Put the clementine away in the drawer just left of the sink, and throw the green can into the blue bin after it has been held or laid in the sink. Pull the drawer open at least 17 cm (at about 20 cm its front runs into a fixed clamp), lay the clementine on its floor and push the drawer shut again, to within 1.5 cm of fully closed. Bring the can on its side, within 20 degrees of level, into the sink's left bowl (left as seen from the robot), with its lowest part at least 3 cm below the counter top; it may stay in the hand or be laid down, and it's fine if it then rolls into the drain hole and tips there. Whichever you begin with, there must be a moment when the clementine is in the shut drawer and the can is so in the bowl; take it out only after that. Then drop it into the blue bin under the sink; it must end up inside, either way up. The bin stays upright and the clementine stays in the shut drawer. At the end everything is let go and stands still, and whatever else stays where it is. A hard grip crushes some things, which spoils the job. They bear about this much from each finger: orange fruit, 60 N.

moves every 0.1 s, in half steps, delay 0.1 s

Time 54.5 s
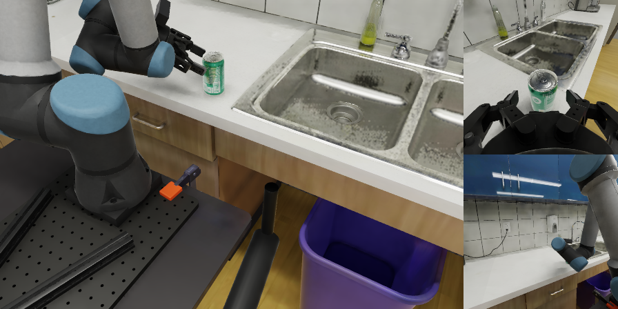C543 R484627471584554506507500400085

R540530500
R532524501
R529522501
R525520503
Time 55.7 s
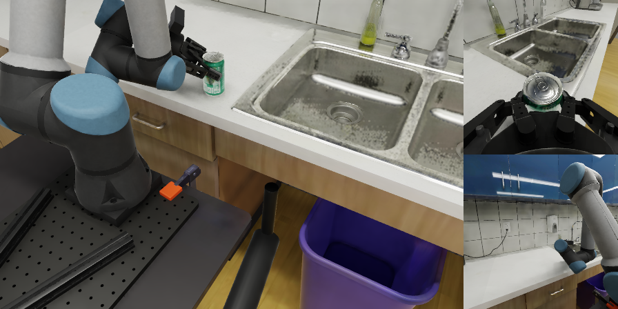C543 R491632471584554507508500400054

R499504502500500500472
hold
hold
hold
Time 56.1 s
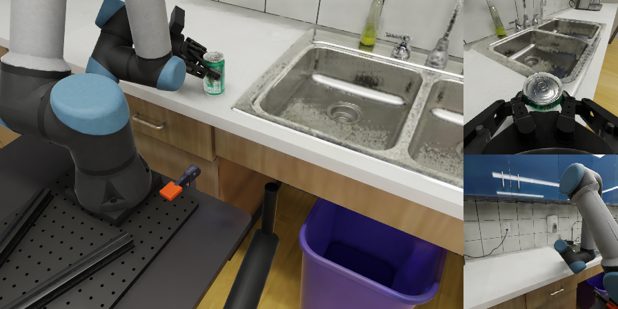C543 R491632471584554507507501400054

hold
R506464499496498505490
R513426499495498506490
R545404496490492520490
R576396494486488532490
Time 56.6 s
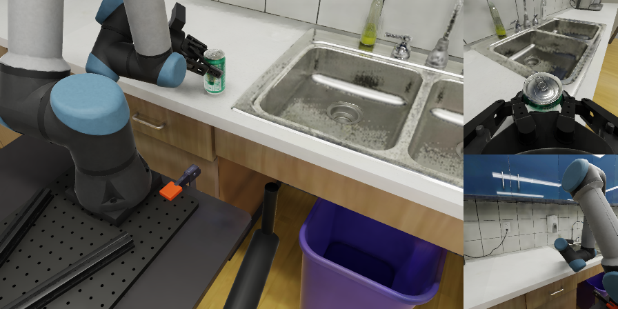C543 R492627471583556506508499400054

R603396491482482544490
R621398490479480552490
R597422489485484541490
R567444490489488529490
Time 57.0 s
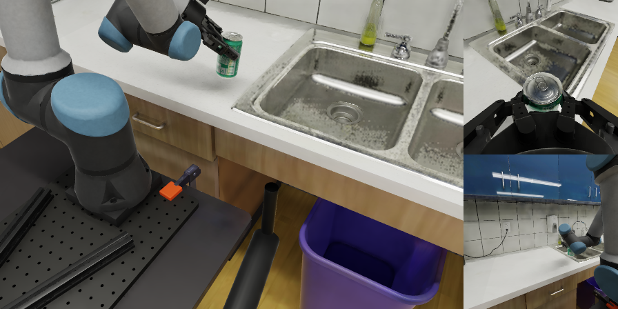C543 R505616471571571506516493401054

R538464493495492516490
R518480496497496508490
R508488499
R504492501
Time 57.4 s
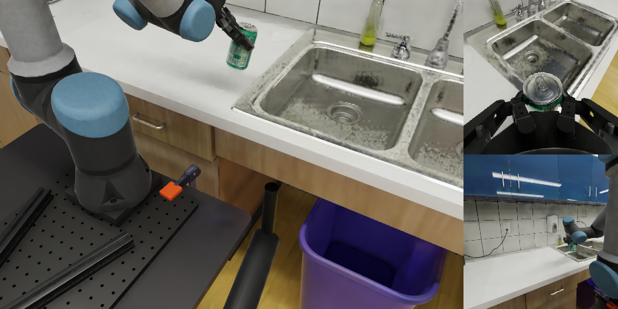C543 R509612470565576507519492402054

R502496501
hold
hold
hold
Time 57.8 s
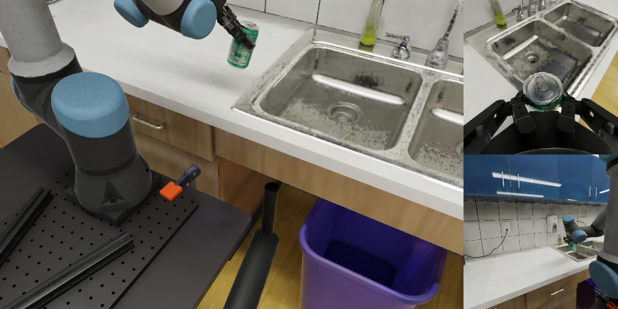C543 R510611470565576507519492402054

hold
R503504502499500502490
R517510510494498505490
R542522521485496514490
R571536532475492521490
R600554539464488533490
R628570542456484542490
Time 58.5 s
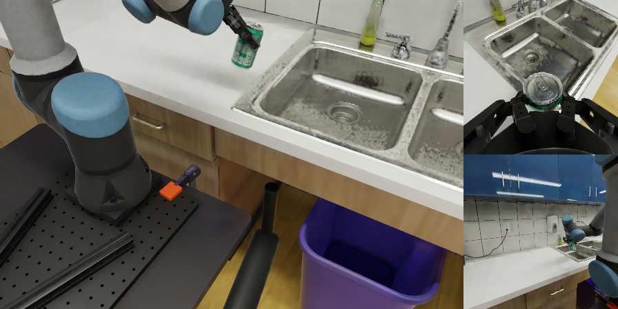C543 R515614473561579503522486403054

R650586538451482553490
R666600530449478562490
R677612519451478571490
R681620504455476578490
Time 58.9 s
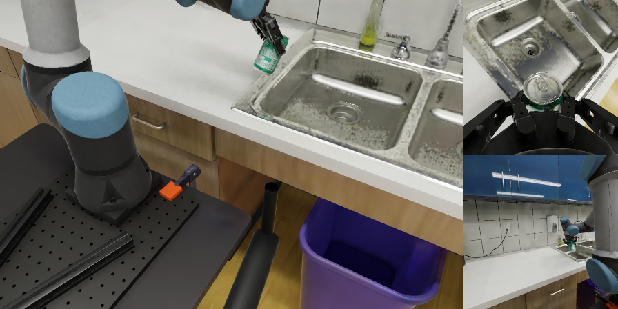C543 R534624478542590489534473410054

R678626487461476583490
R668628470466476587490
R656626456475478588490
R640620444482480586490
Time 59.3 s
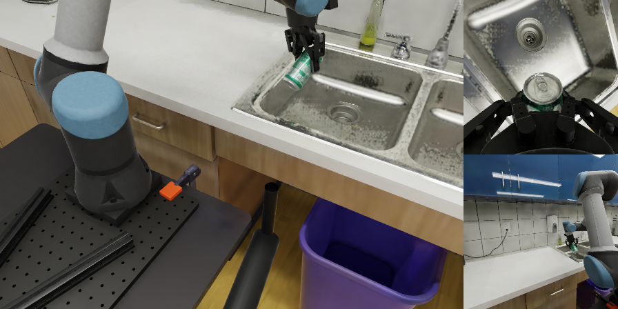C543 R555638477512596476552473419054

R621612437488484583490
R602600436494488575490
R581586438499490566490
R562570446501492553490
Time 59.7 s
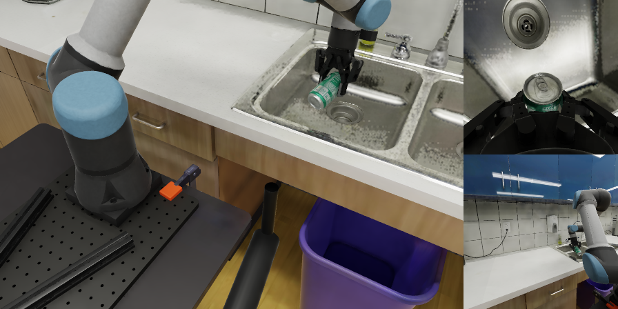C543 R569651470482594471563488424054

R542552456500496540490
R527534470501498526490
R514522481501500516490
R505512489501500508490
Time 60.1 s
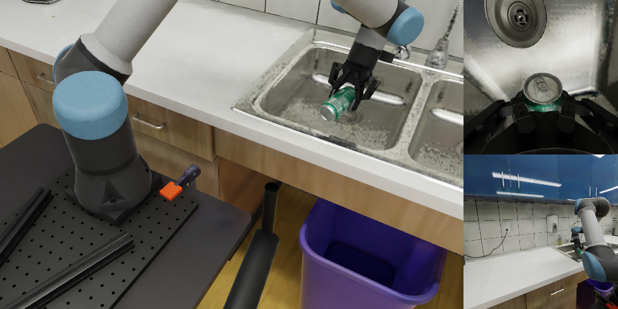C543 R575657465469590471566498425054

R500508493
R499506494
R498504496
R500504497
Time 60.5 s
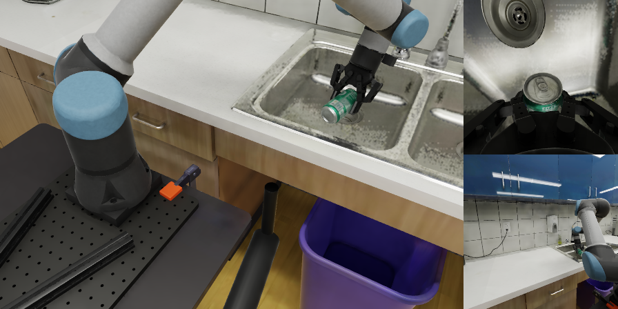C543 R575657465468590471566500425054

R498504499
hold
hold
hold
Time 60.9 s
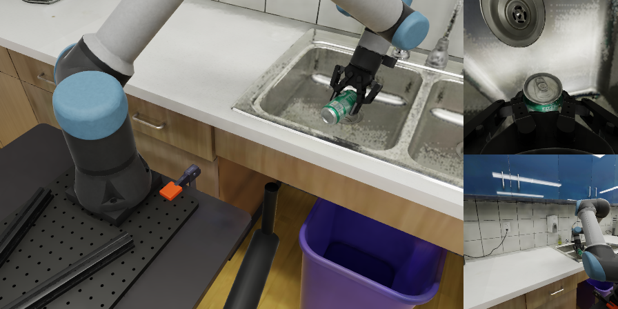C543 R575658464467590471566500425054

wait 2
R507490488
R520464453508500499490
R537428398518500496490
R551384336529500491490
R557346274536498484490
